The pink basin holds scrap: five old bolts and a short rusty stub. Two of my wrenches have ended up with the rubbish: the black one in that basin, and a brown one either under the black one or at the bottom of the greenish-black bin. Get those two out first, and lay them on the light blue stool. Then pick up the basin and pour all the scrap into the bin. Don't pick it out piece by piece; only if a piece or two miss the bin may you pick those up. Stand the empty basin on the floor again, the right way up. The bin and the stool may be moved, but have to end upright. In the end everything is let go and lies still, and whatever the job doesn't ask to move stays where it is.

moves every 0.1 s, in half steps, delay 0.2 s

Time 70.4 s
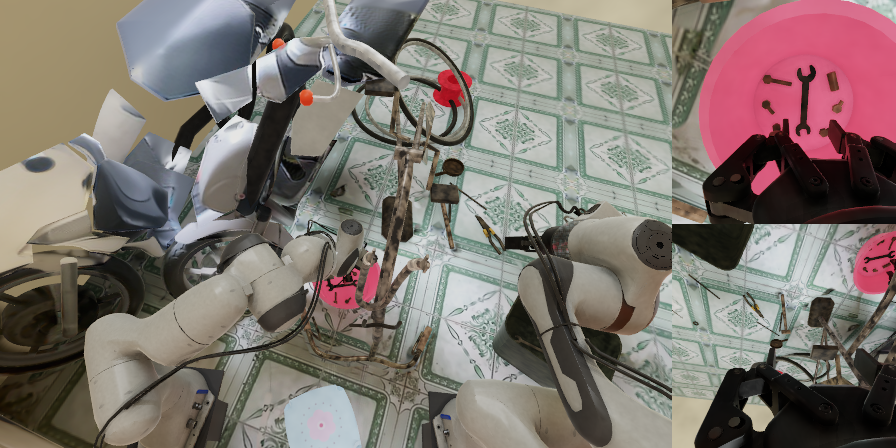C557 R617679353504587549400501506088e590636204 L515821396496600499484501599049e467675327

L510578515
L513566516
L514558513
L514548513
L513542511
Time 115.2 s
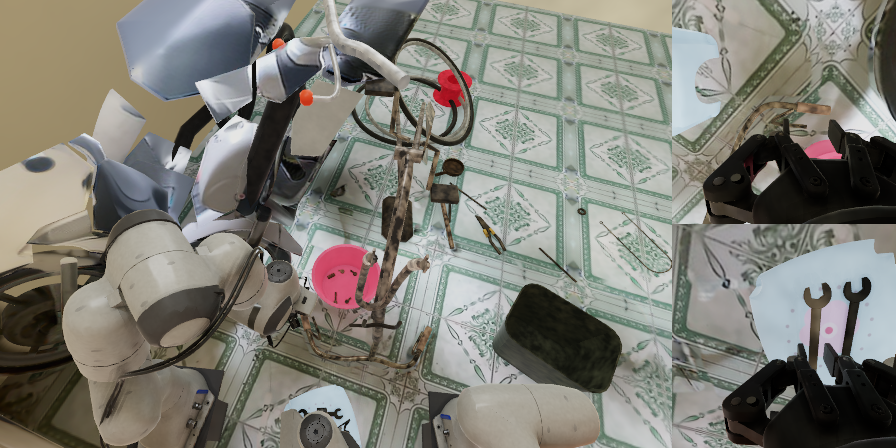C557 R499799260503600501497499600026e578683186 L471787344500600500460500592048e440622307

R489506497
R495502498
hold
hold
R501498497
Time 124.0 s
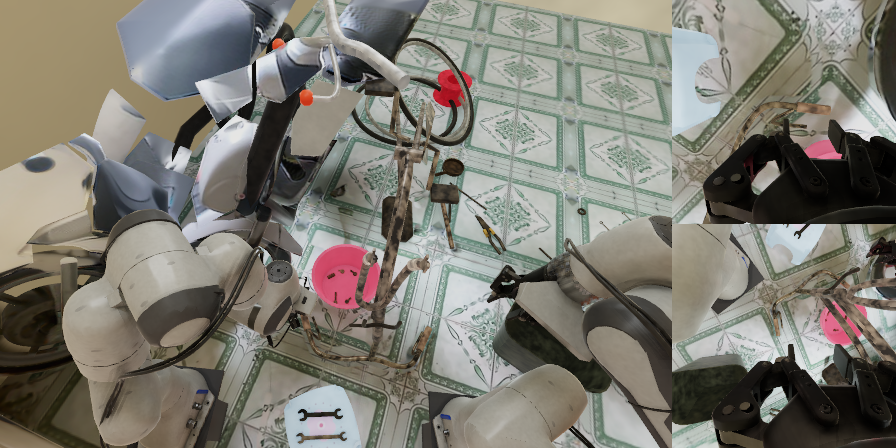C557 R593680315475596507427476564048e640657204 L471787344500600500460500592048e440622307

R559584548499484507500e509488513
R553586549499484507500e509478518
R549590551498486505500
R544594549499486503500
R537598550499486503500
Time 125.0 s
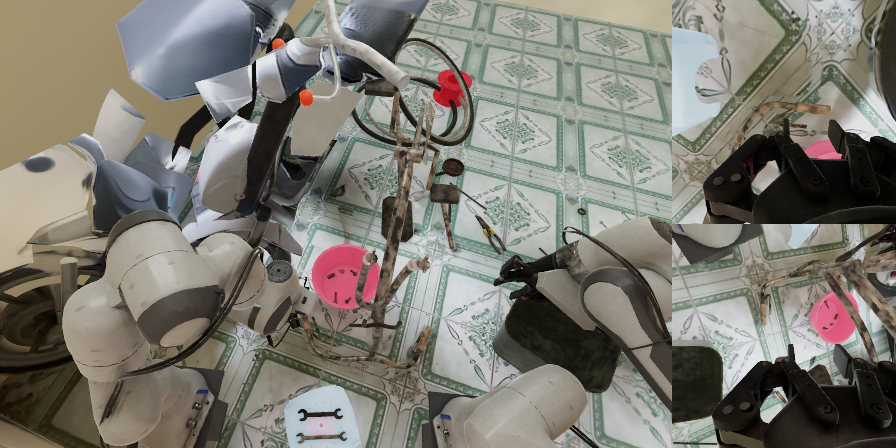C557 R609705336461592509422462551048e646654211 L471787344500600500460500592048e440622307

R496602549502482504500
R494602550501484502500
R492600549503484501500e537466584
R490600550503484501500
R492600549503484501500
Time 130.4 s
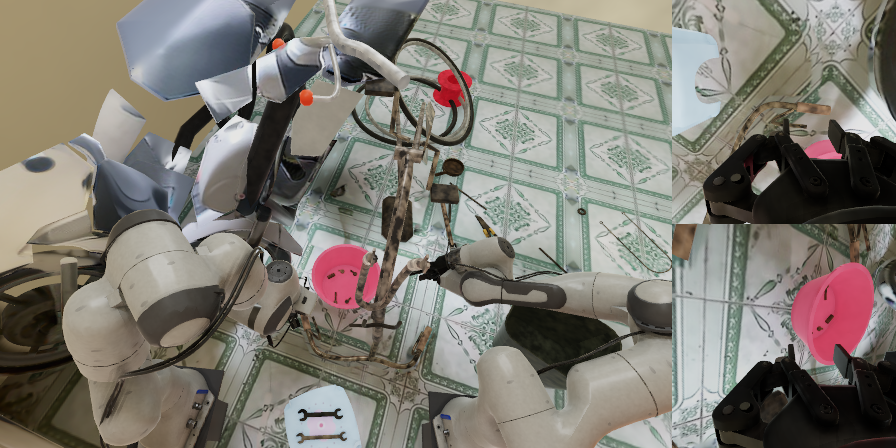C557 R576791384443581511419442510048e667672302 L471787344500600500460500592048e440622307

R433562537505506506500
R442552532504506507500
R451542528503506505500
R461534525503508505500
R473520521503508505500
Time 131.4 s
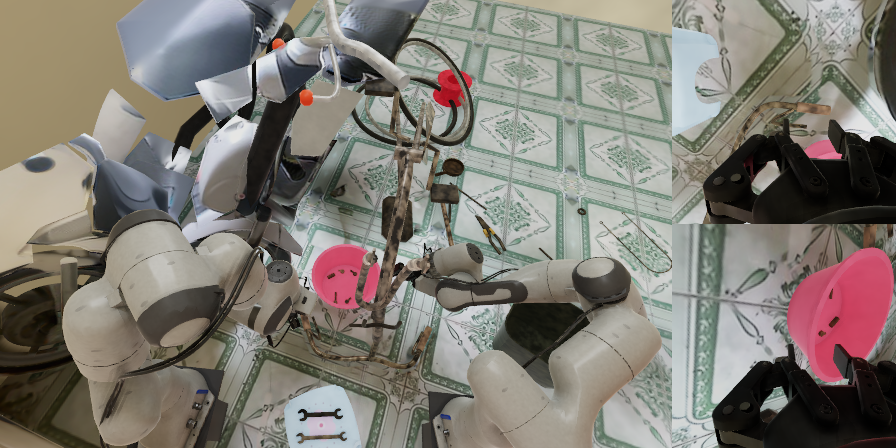C557 R562808389443581513419442507048e657684320 L471787344500600500460500592048e440622307

R475510513501508506500
R477508512501508506500
R479506511501508506500
R483502511501508506500
R485500510501508506500
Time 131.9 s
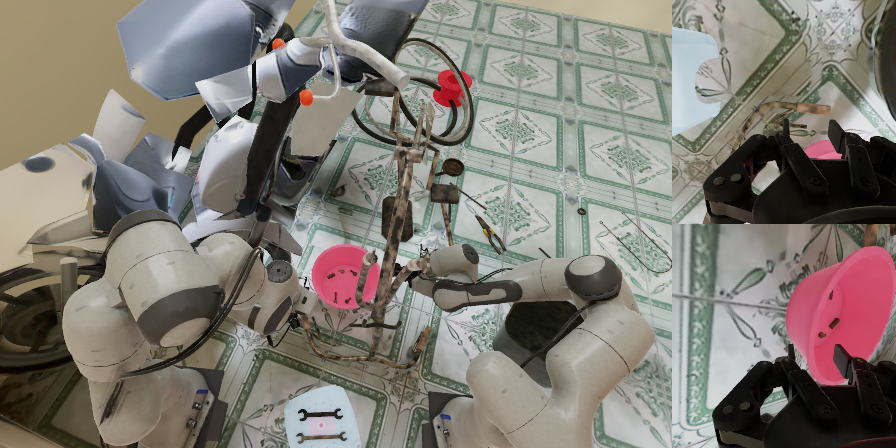C557 R559810390443581513419442507048e655686322 L471787344500600500460500592048e440622307

R487498509501506506500
R488498508501506506500
R488498508501506506500
R488498508501506506500
R491500505500504504500
R495500503
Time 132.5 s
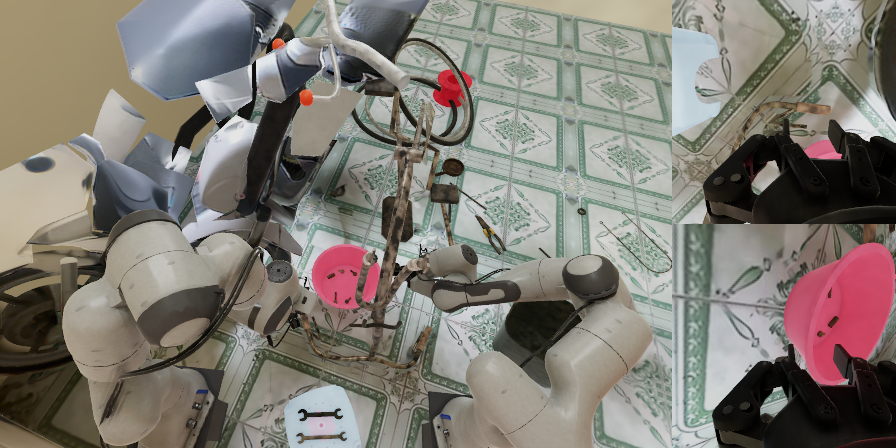C557 R558810391442580514420441508048e654687323 L471787344500600500460500592048e440622307

hold
hold
hold
hold
hold
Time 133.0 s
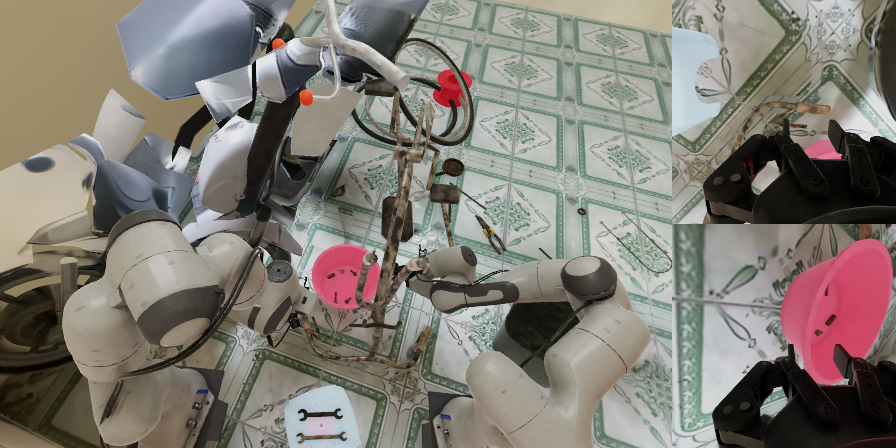C557 R557810391441579515421440509048e654688324 L471787344500600500460500592048e440622307

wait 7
R492518502500500491500
R482536505499500485500
R472554508498500474500
R469560514498500470500
R474544520500498473500e391466577
R483532527502498478500e424486549
R493526526503500487500
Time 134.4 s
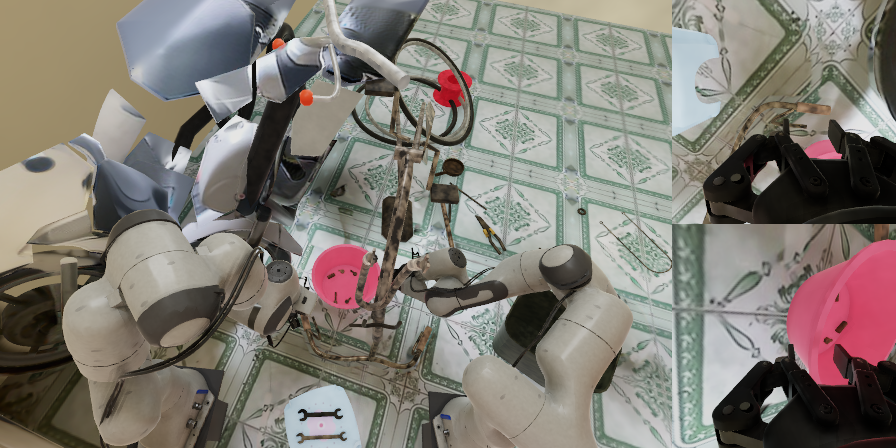C557 R553818389448584513416446510048e645686331 L471787344500600500460500592048e440622307

R508530516502502490500
R509534509499502494500
R501536506e507542496
R492534506e512548494
R487534509
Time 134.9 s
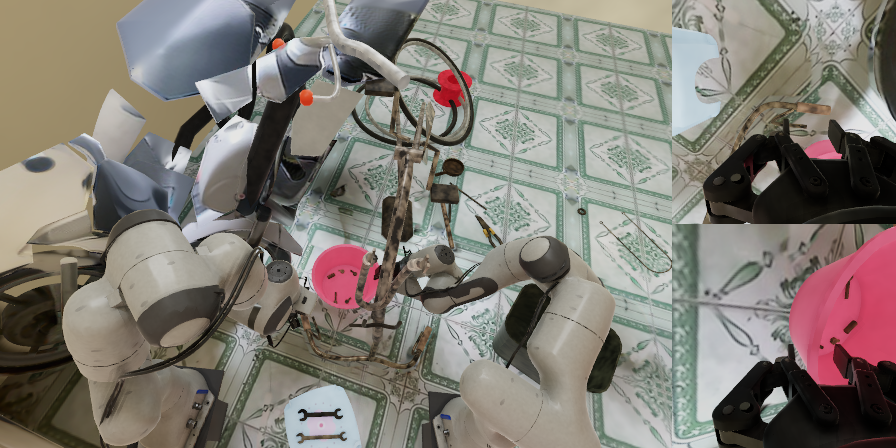C557 R551820392454588514413452509048e637685337 L471787344500600500460500592048e440622307

R488532511
R489526510
R491522509e512540492
R491518509e513536491
R493514508
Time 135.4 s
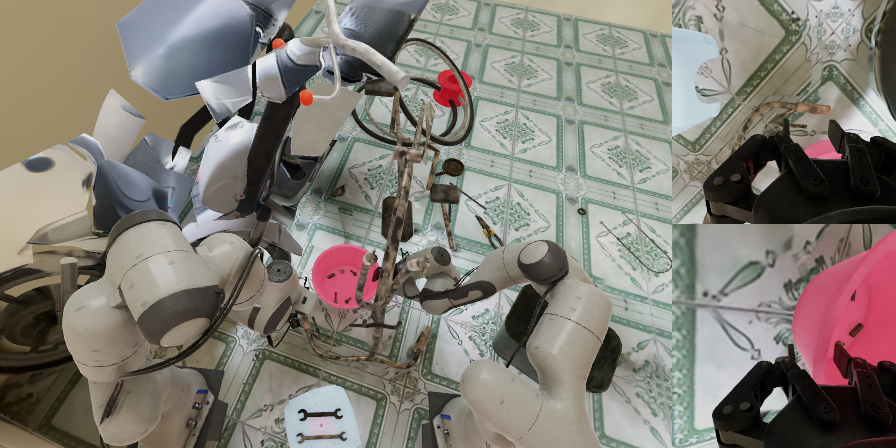C557 R549824392454588513412453509048e637690336 L471787344500600500460500592048e440622307

R495512507
R497510506
R497510504
R497508504
R496508502
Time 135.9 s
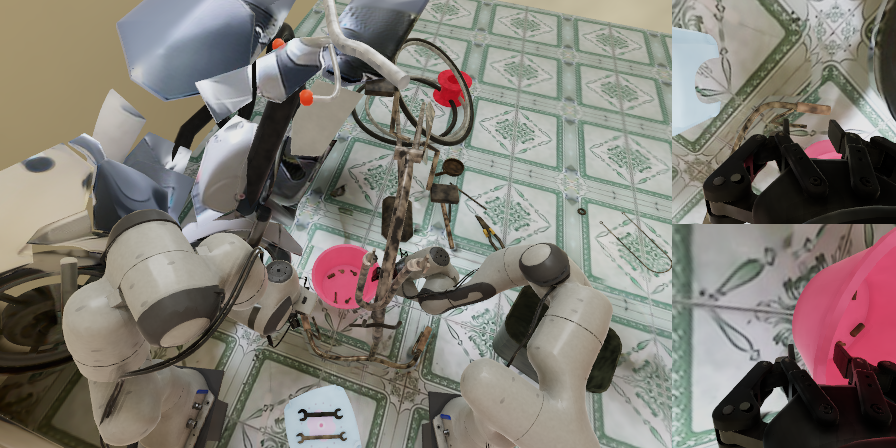C557 R549825393454588513412453509048e639693335 L471787344500600500460500592048e440622307

R496506502
R498504501
hold
hold
hold
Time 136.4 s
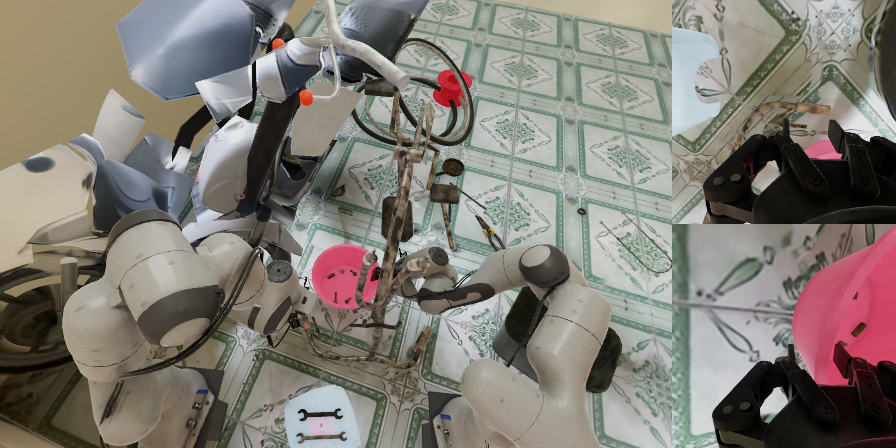C557 R548827394454588513412453510048e639695335 L471787344500600500460500592048e440622307

hold
hold
R502498499502498499460
R501498497502498499460
R502498499502498499460
R502498499500500500465
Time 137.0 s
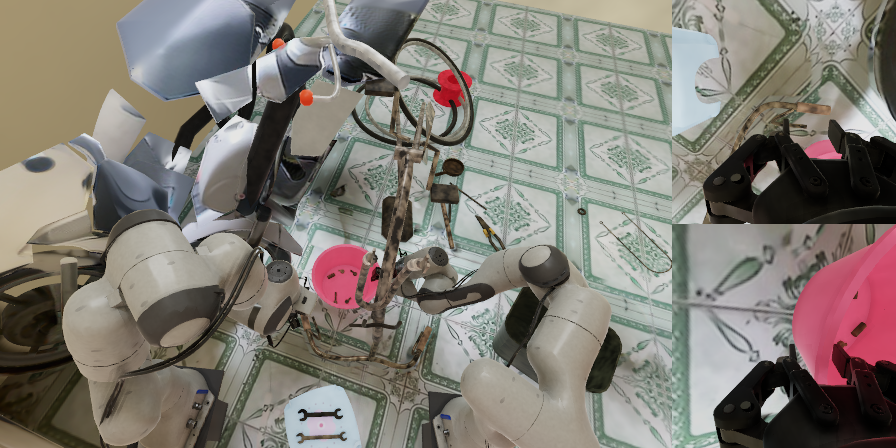C557 R548827394454588513412453510041e639695335 L471787344500600500460500592048e440622307

R502498499500500500475
R505502497499500498485
R505504497499500498485
R505504497499500498485
R505504497
R505504497
R505504497
R505504497
R512484496499500507490
R518466495501500515490
R527446495502500526490
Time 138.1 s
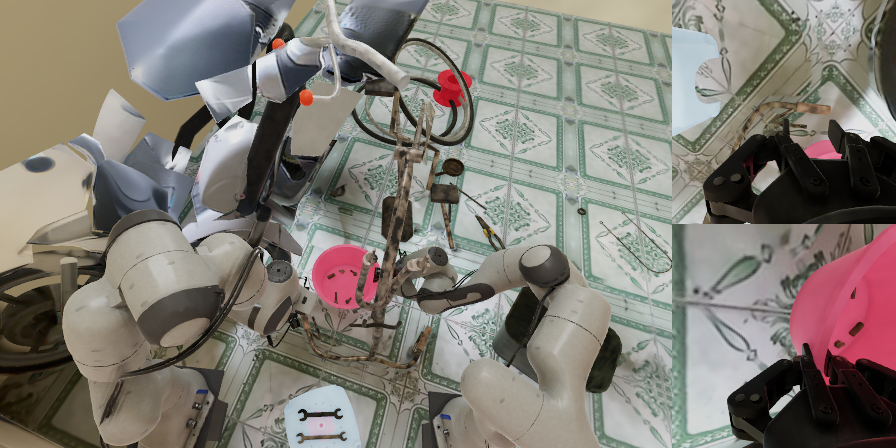C557 R548826394454588514413452509015e641695334 L471787344500600500460500592048e440622307

R529424496504500534490
R539418498505502531490
R544416502507502526490e595500415
R548420506507502521490e578490421
R550422506506500515490
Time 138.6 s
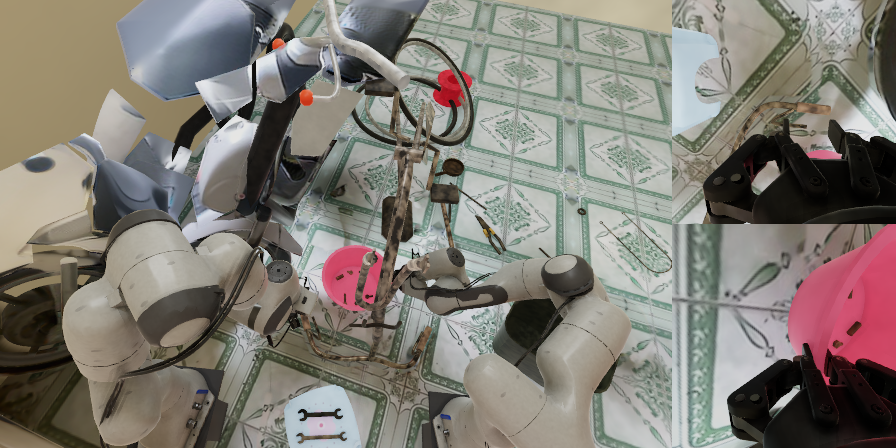C557 R559823392448585512416447510015e650695326 L471787344500600500460500592048e440622307

R551420503506500511490
R554418499506500508490
R555414494505500506490
R554416490505500506490
R546418489505500506490
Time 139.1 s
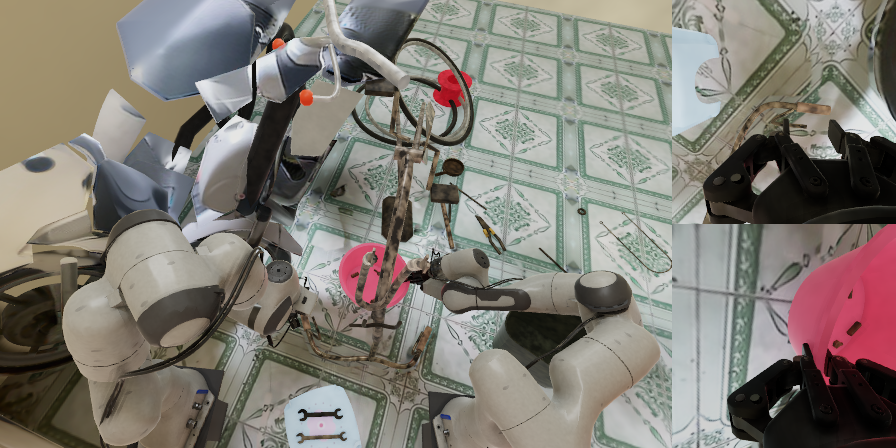C557 R575818390446583513417445511015e662693314 L471787344500600500460500592048e440622307

R534422491505500506490
R519428493505500506490
R507432496505500506490
R498436501505500506490
R493440504505500506490
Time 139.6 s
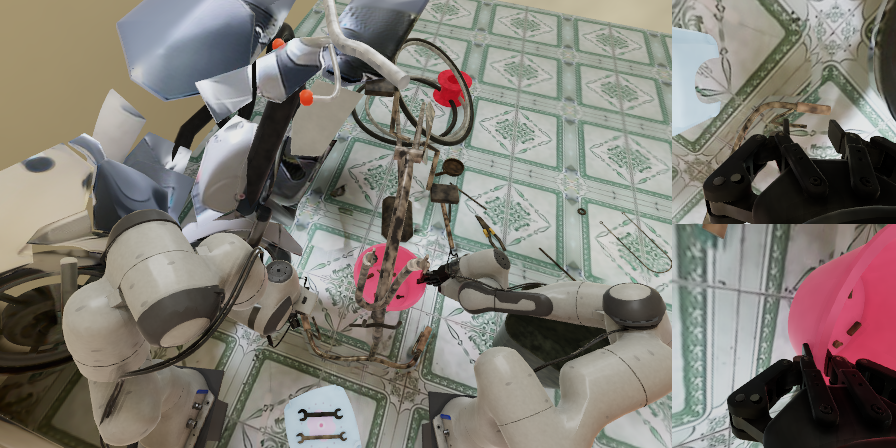C557 R588813386448584514416447512015e668687304 L471787344500600500460500592048e440622307

R492442506505500506490
R492444506505500506490
R489446510505500506490
R489446510505500506490
R489446510506500508490
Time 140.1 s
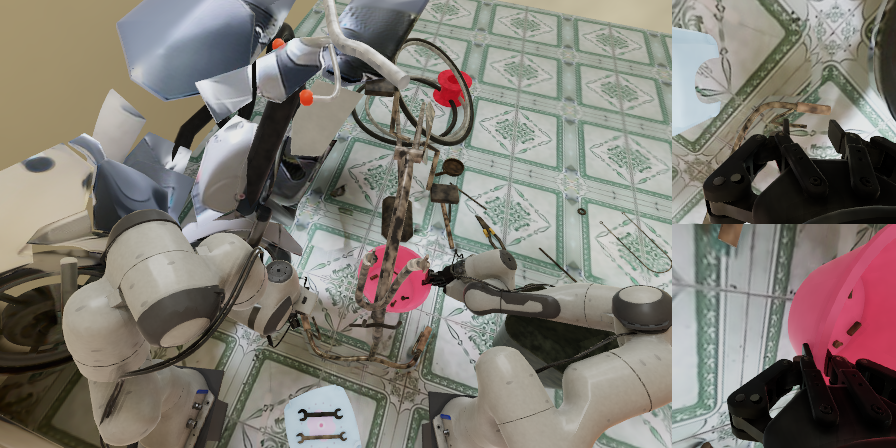C557 R592810384449585514416448513015e669683302 L471787344500600500460500592048e440622307

R486450512506500508490
R481452512506500508490
R480454513506500508490
R476454515506498508490
R477456516506498508490
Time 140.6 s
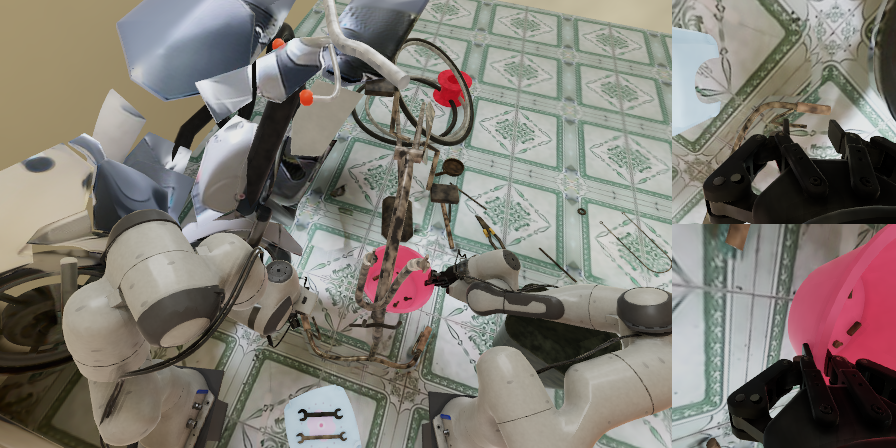C557 R593809384450586514415448513015e670681300 L471787344500600500460500592048e440622307

R477456516506500508490
R481460515506500508490
R487474509503500505490
R495488503
hold
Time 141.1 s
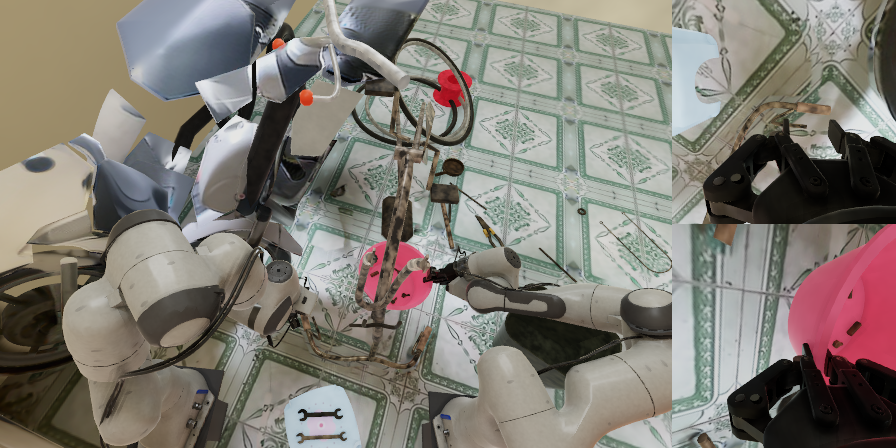C557 R591804385448584515417446511015e670681299 L471787344500600500460500592048e440622307

R500504500
R500504500
R498504501
R499504503
R499504503
R499504503
R499504503
R499504503
R499504503
R513496495
R529488487501502497490
R552472475501504493490
R570458461500504491490
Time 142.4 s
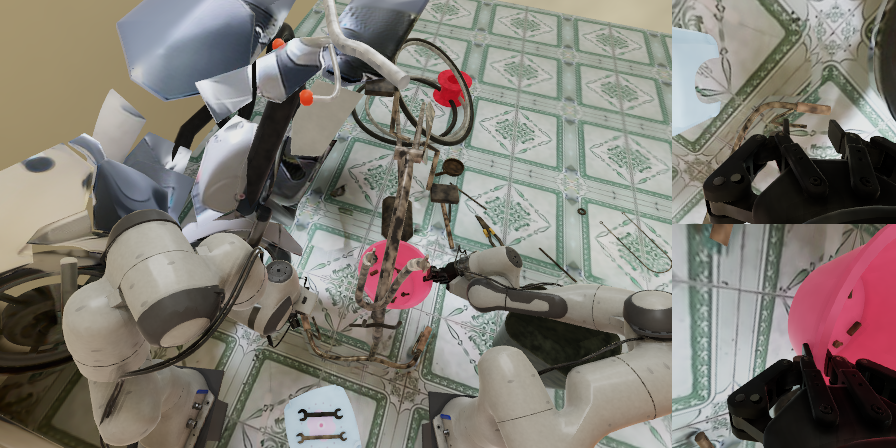C557 R591803385447583515417445511015e671680297 L471787344500600500460500592048e440622307

R580446450499504489490
R591430432497504486490
R597418418496506484490
R600410406495508482490
R599404395494508480490
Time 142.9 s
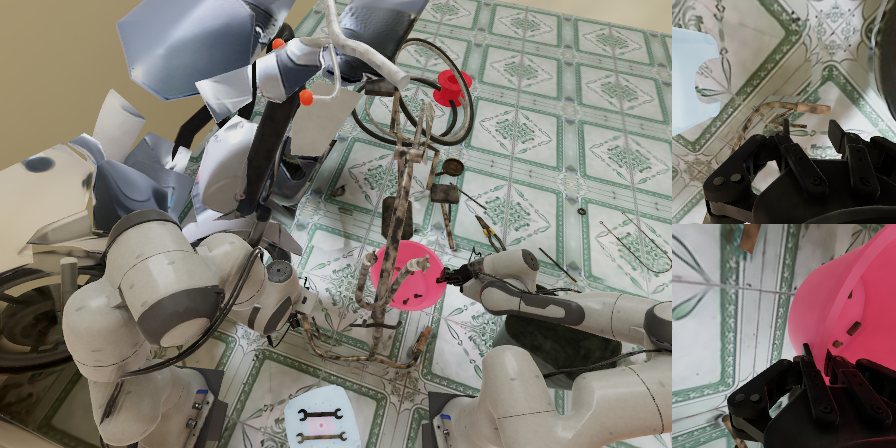C557 R605796380452586518415449515015e672670285 L471787344500600500460500592048e440622307

R596404389494508480490
R591404388494508480490
R589406389493510483490
R588408391494512485490
R588410396494512488490
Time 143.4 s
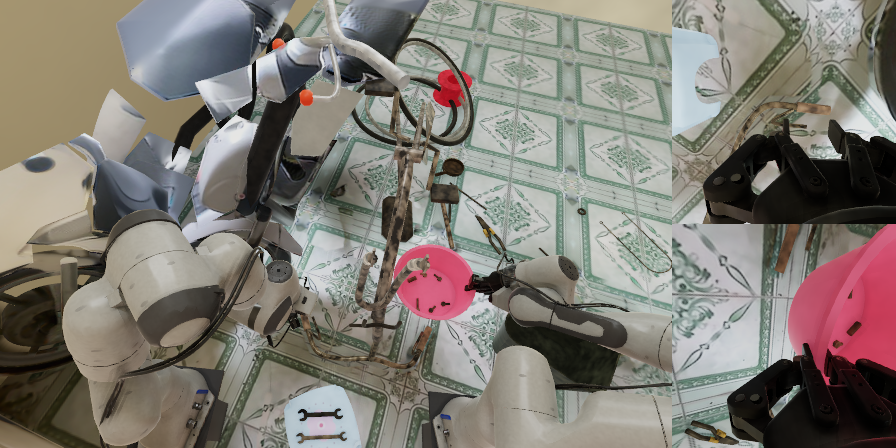C557 R622781366460590519412456520015e669654265 L471787344500600500460500592048e440622307

R590412399494514489490
R591412406495516491490
R589412411496518493490
R589412416496520493490
R589412420498520492490
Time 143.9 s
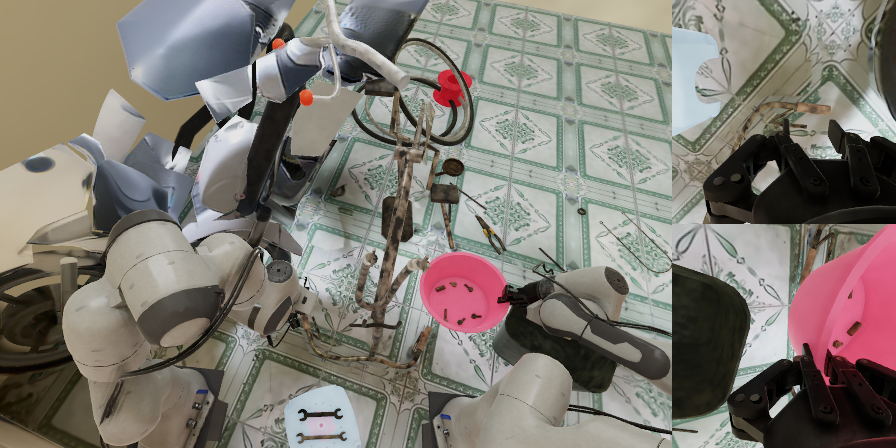C557 R639764349468593520412463529015e655639240 L471787344500600500460500592048e440622307

R590410422496522488490
R589408424494524485490
R585404425492528480490
R582400424490530476490
R570408430486532473490
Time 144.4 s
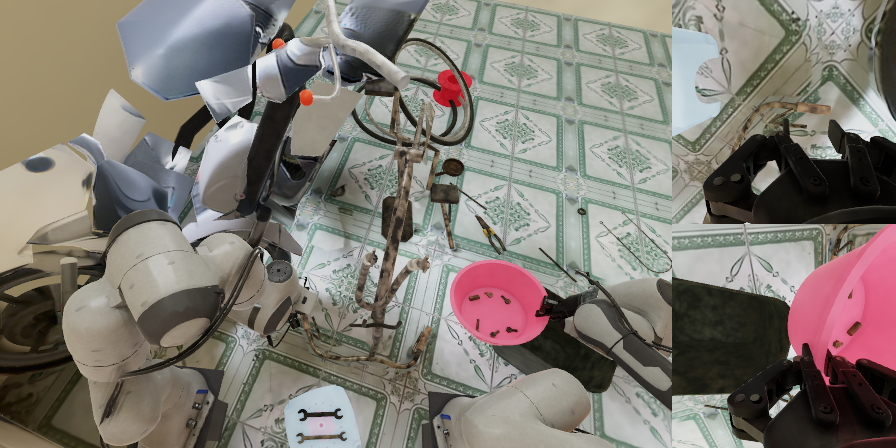C557 R657749333479596519413473542015e635633221 L471787344500600500460500592048e440622307

R562416436485532472490
R554422443482530469490
R555426445480530465490
R555430449477532465490
R558434452476532463490
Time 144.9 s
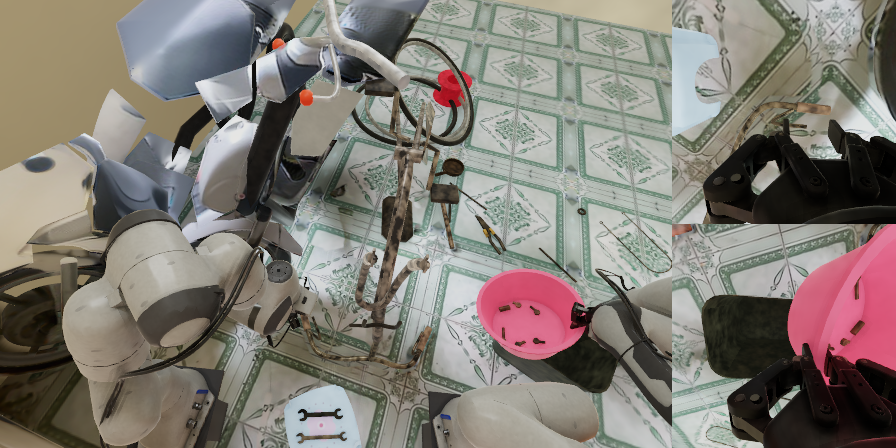C557 R669734320498600509418494557015e618629215 L471787344500600500460500592048e440622307

R560438455474532462490
R564442458471532461490
R571446463469532462490
R576448469466530461490e486442582
R588452475464530460490e494434607
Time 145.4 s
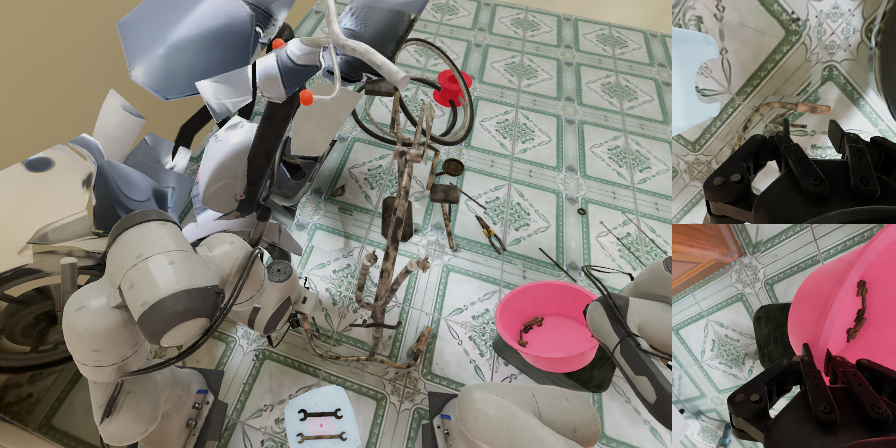C557 R675726312517598492429518568015e610625217 L471787344500600500460500592048e440622307

R596456477462530461490
R607464481457530461490
R616466485457530461490
R626472491456530462490
R631474497454530463490
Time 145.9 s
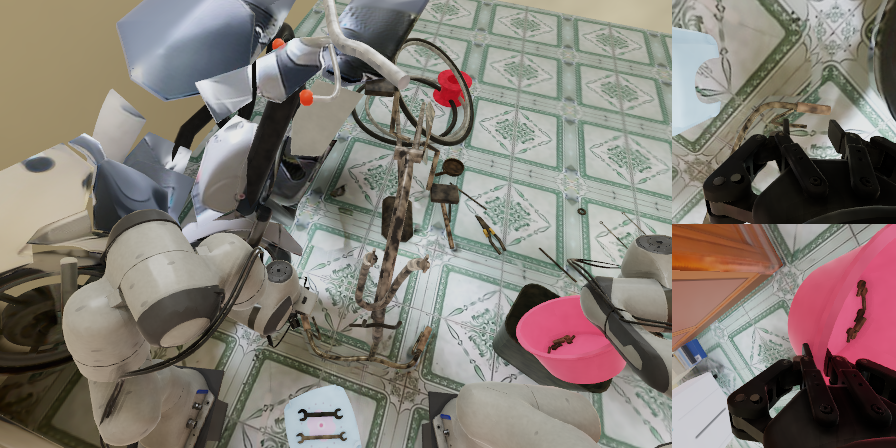C557 R684722308530590469445543572015e609616233 L471787344500600500460500592048e440622307

R637478503455528465490
R640482504454528468490
R608478525455522469490
R579472547457516468490
R543466570457508468490
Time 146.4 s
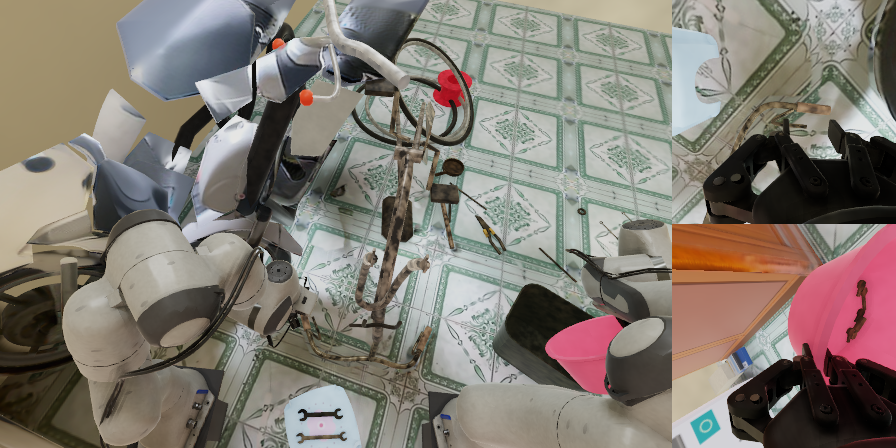C557 R701723306535576444463565566015e611610264 L471787344500600500460500592048e440622307

R516458584455504469490
R500456588455504469490
R496456588455504469490
R495458586454504468490
R495460586454504468490
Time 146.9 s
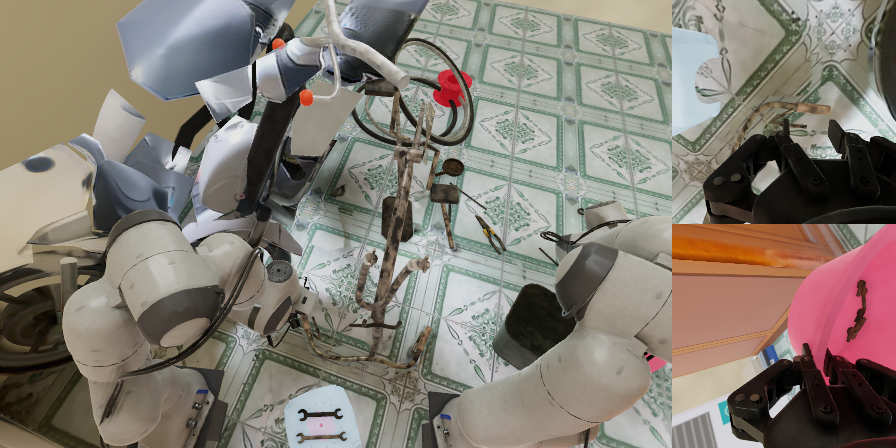C557 R702724317540557428472582550015e609615295 L471787344500600500460500592048e440622307

R495460586454502468490
R492462590456502467490
R491462590456502467490
R490464593455502465490
R488468594455502465490
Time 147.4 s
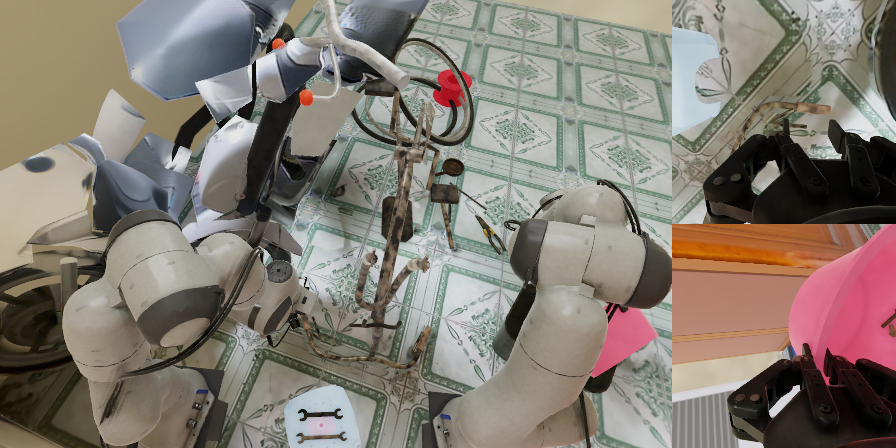C557 R696725331546534418481594528015e604627317 L471787344500600500460500592048e440622307

R488472590457502468490
R495470573466502473490
R496470565469502475490
R498466557475502477490
R497460551476502479490
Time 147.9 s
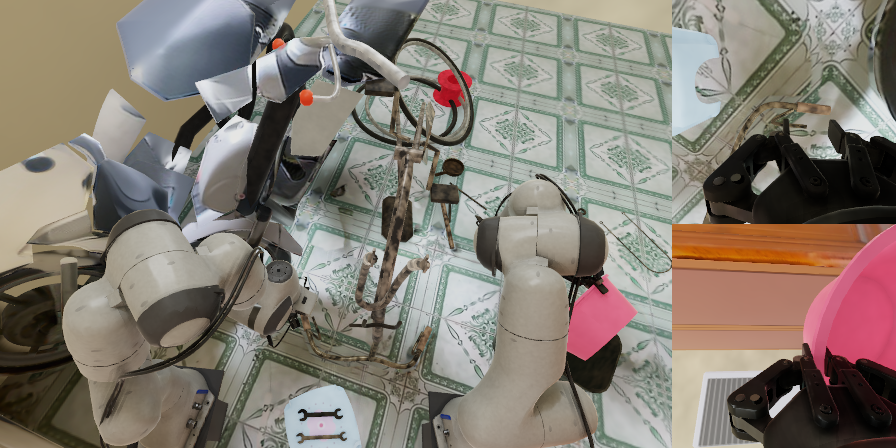C557 R692729344549510413492599507015e599645334 L471787344500600500460500592048e440622307

R496460549478502480490
R496458545481500481490
R496458540484500481490
R499456537485500483490
R497456533485500483490
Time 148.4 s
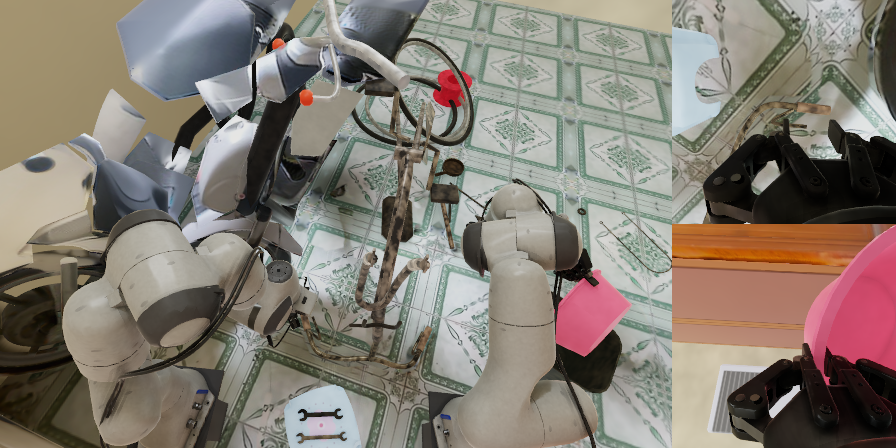C557 R690731350549498413497600496015e598657340 L471787344500600500460500592048e440622307

R498454530487500484490
R499454528489500483490
R499452528490500485490
R499450523490500485490
R499450521493500486490
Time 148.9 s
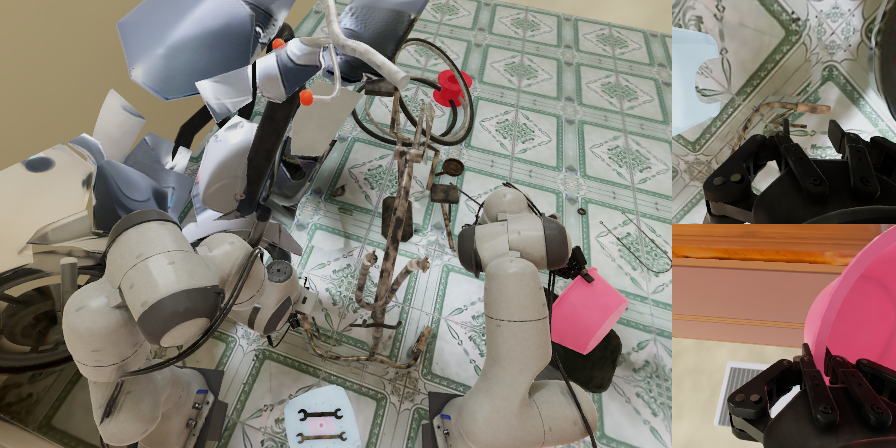C557 R689733353549492413499600491015e598663343 L471787344500600500460500592048e440622307

R500448518494500488490
R501448515494500488490
R501446515494500488490
R500448513495500487490
R505452513496500488490
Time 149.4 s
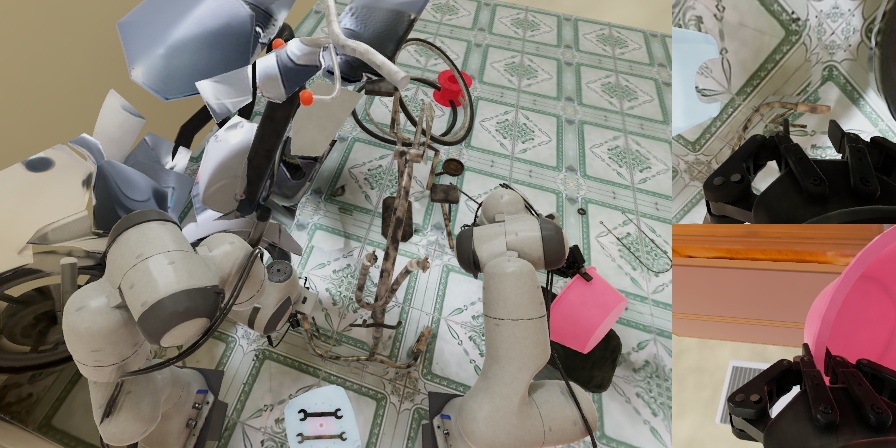C557 R689733354549491413500599489015e598665343 L471787344500600500460500592048e440622307

R507464510495498491490
R507476505496498493490
R504490500
R500498500
hold
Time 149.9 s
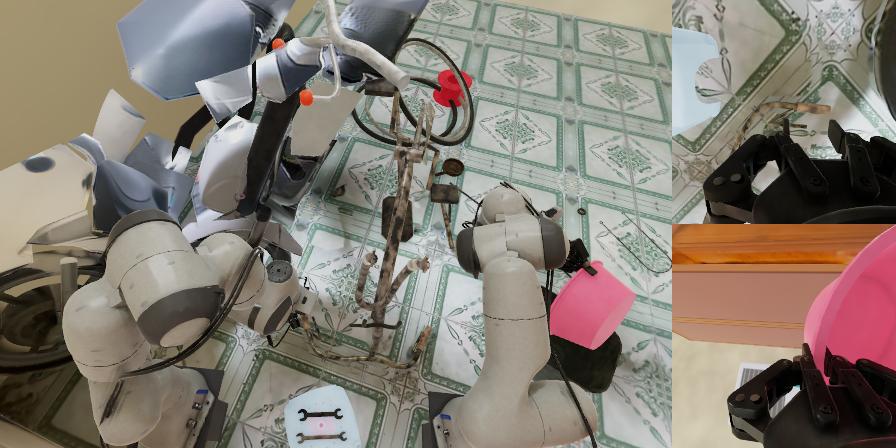C557 R689727356547487413505599488015e598665343 L471787344500600500460500592048e440622307

hold
hold
hold
hold
hold
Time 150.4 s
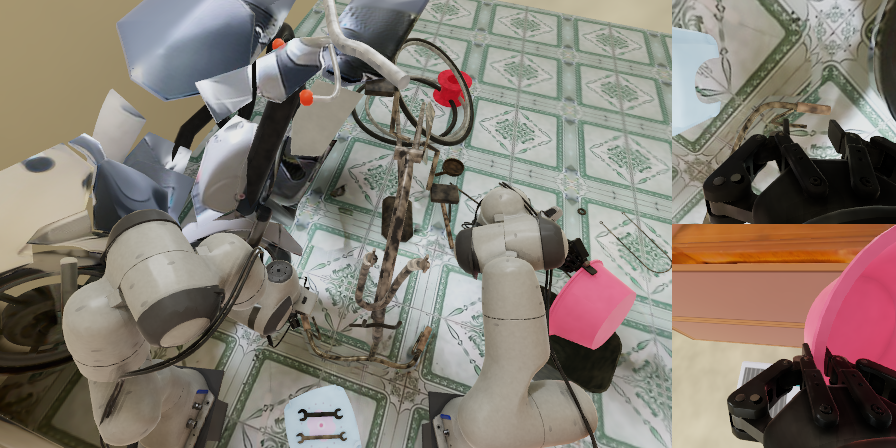C557 R689727356548486413506599487015e597665343 L471787344500600500460500592048e440622307

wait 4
R494490505506500511490
R488478511511500521490
R477466521518498536490
R469458527527498547490
R460462532531498556490
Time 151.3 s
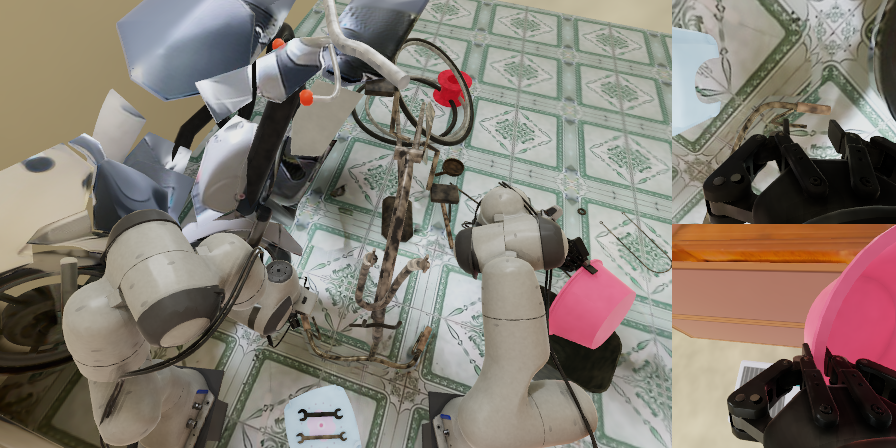C557 R689725357548487413503599487015e597663343 L471787344500600500460500592048e440622307

R453472531536498560490
R449488533536496560490
R448500534536494560490
R447512537536492560490
R448522538536492560490
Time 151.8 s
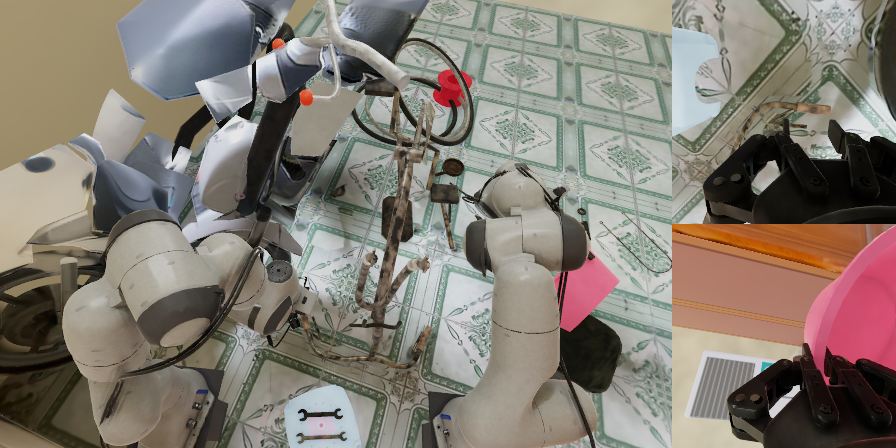C557 R683717364550513414474597499015e597649336 L471787344500600500460500592048e440622307

R448532543536492560490
R446538548536492560490
R443546552535490559490
R441552555537490558490
R437562557537490558490
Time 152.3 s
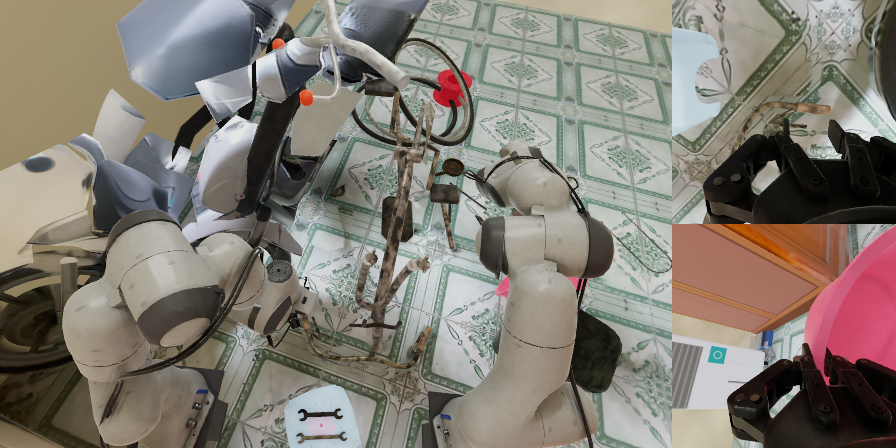C557 R674721371545542421444582512015e599639330 L471787344500600500460500592048e440622307

R436566558537490558490
R437572557536490556490
R437574557537492553490
R439574556536492551490
R438574555537494550490
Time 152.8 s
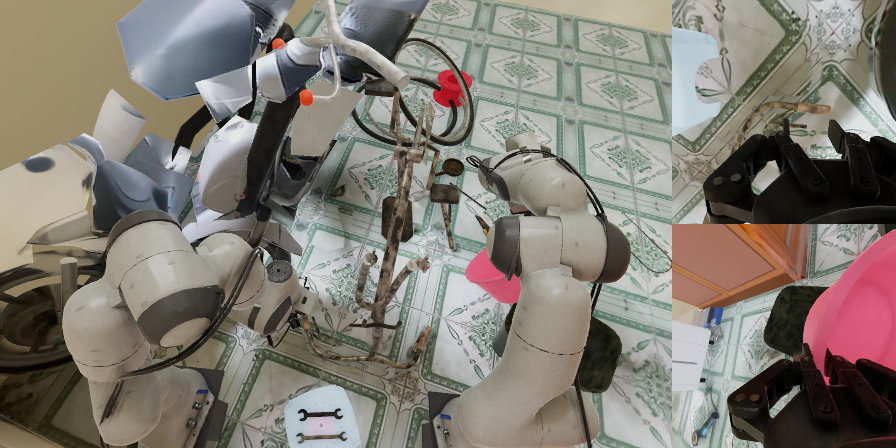C557 R665733380533565432421558518015e602636327 L471787344500600500460500592048e440622307

R438574555536494549490
R438574555536494547490
R440572554536496547490
R442574553537496546490
R443576552536496544490
